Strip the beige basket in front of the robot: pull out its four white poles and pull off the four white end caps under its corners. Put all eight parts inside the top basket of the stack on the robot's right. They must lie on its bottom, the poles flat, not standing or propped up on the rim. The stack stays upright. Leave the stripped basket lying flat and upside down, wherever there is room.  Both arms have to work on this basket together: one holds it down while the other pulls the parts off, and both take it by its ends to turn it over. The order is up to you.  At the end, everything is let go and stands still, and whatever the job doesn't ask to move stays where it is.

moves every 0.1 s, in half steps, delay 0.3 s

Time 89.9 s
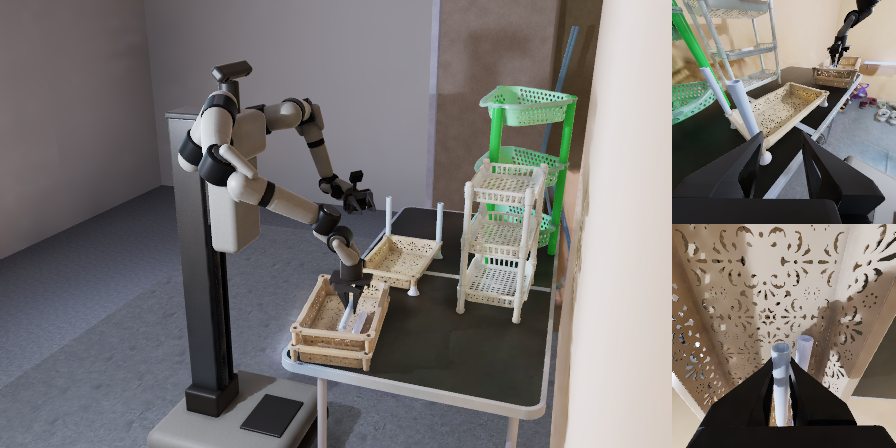C520 R508700614500600499598500479015e431602616 L529682766540512409408507461047e471608811

R506488502501500498511 L523506529487492503500
R504476499 L502508507
R496460505511500497500 L499502498
R494446507522500496500
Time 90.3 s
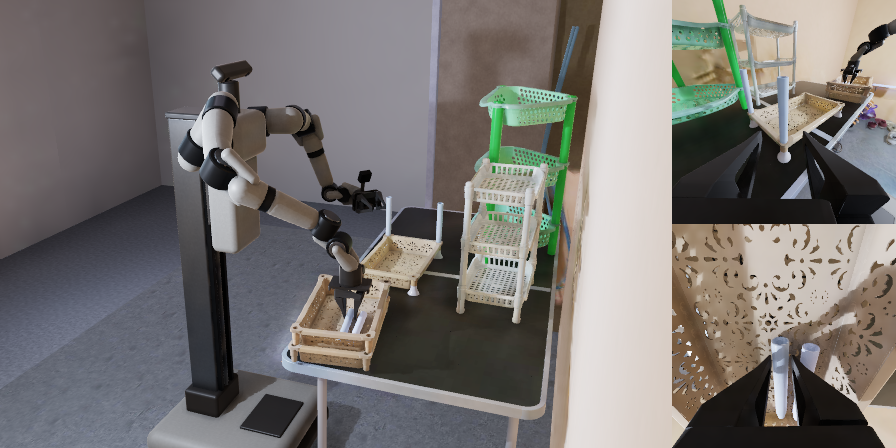C520 R507702615499600500598501479025e431603616 L537682774546500411411501454051e471615811

R488442507529500494500
R486440506531502492500
R488462505520500495500
R489468503518500497500
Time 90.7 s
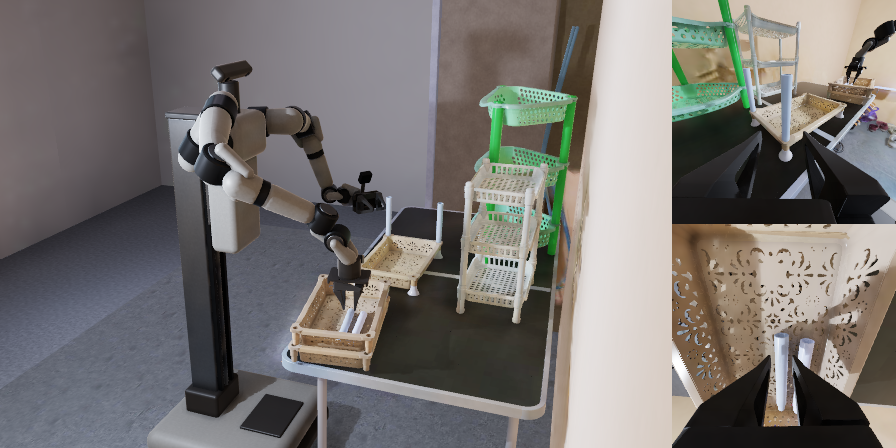C520 R507695616502600510598500480026e427600615 L537683775547500412412500453051e470617811

R490466514522498496500
R491460510522500496500
R491478502511500499500
R492486508511500499500
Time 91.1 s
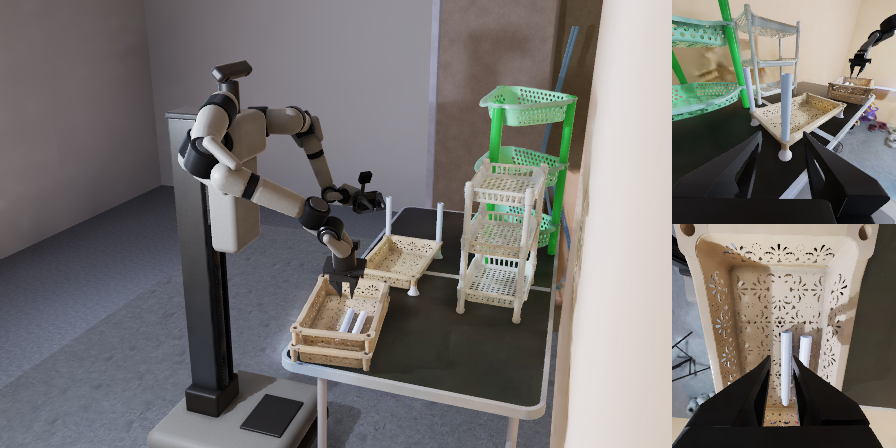C520 R505687617506597525598499479026e422596614 L537683775547500412412500453051e470617811

R494484513513500497500
R495482509513500497500
R495484505511500499500
R495488505509498498500
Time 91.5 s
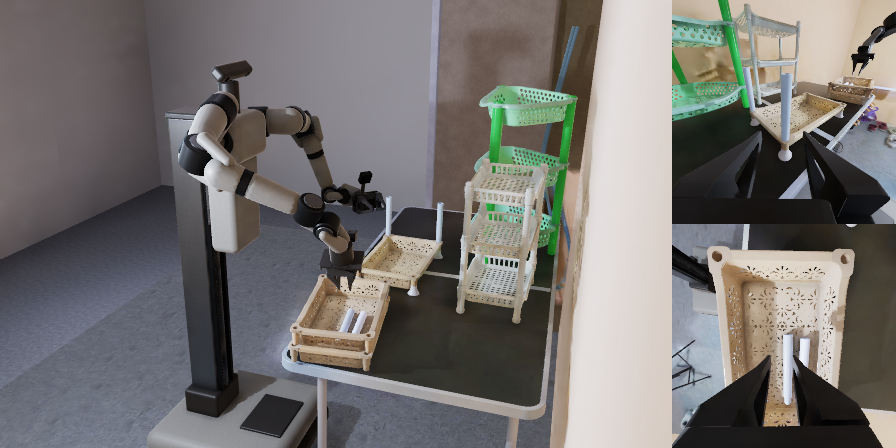C520 R504681618508594534598499479026e419594613 L537683775547500412412500453051e470617811

R495488505508498500500
R495490505508500500500
R497488503509500498500
R496492501507500498500
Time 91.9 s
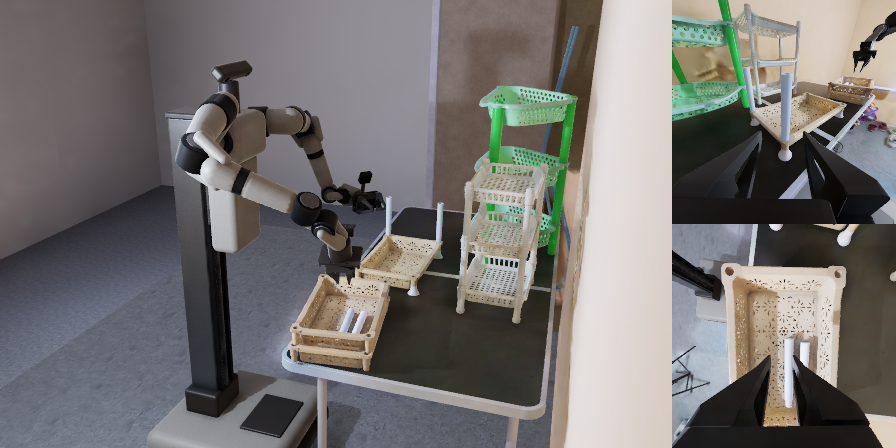C520 R503679619509592539598499480026e418593613 L537683775547500412412500453051e470617811

R498496499
hold
hold
hold
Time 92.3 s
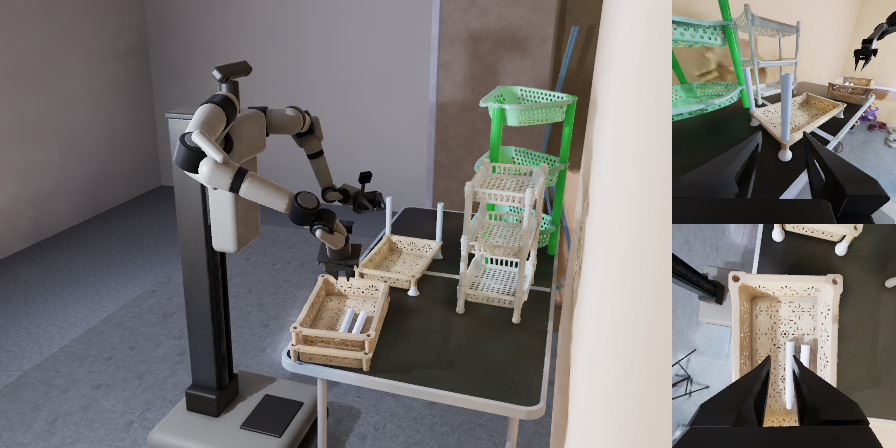C520 R503677620510590542598499480026e417593613 L537683775547500412412500453051e470616811

hold
hold
hold
R509502527502502501500
R520506554504504499500
